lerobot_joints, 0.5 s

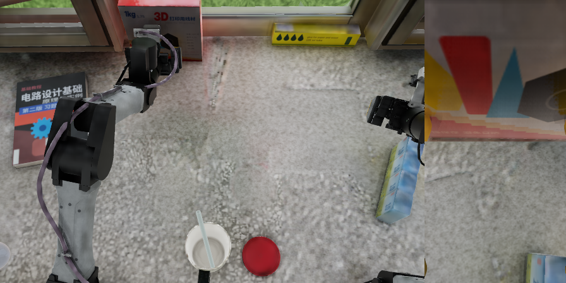R joints -7 80 59 -29 7 8, 374 -377 162, 62 -20 -75, -30 -95 0, 94. L joints -12 139 95 21 -9 -6, 648 205 61, 92 -2 -39, -2 -100 2, 93. Camera -9 42 800, 44 0 -90, 0 -100 0
{"right_j1.pos": -7.1, "right_j2.pos": 79.7, "right_j3.pos": 59.2, "right_j4.pos": -29.0, "right_j5.pos": 7.5, "right_j6.pos": 7.5, "right_grip.pos": 100, "left_j1.pos": -11.5, "left_j2.pos": 139.4, "left_j3.pos": 94.9, "left_j4.pos": 20.7, "left_j5.pos": -8.9, "left_j6.pos": -5.9, "left_grip.pos": 99}

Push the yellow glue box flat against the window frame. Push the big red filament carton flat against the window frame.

{"right_j1.pos": -13.6, "right_j2.pos": 69.4, "right_j3.pos": 52.2, "right_j4.pos": -37.9, "right_j5.pos": 5.8, "right_j6.pos": 6.8, "right_grip.pos": 100, "left_j1.pos": -10.9, "left_j2.pos": 145.6, "left_j3.pos": 102.4, "left_j4.pos": 15.7, "left_j5.pos": -9.4, "left_j6.pos": -5.4, "left_grip.pos": 100}
